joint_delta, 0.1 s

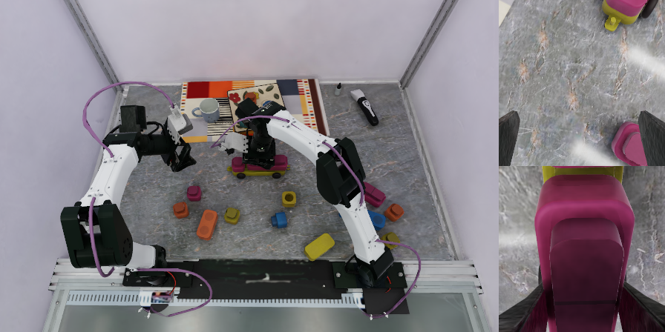R joints 40 132 117 -68 -7 -49, 349 -14 62, 1 17 -99, 100 -1 1, 42. L joints 4 81 62 -39 47 49, 329 222 159, 41 -70 -58, -86 -50 -1, 75. Camera -167 8 951, 49 3 -87, 1 -100 -3

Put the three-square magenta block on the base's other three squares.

R502504520490495495483 L500500500500500500501
